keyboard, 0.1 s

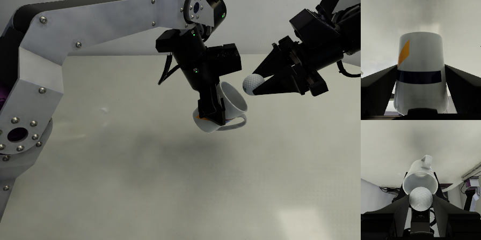R 145 240 333, -80 60 3, -4 0 -100, 42. L 79 309 336, 44 90 -2, 2 1 100, 75. Camera 462, -2 71 70, 100 2 0

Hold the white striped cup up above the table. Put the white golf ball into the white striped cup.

R> s1 x42 L> x40
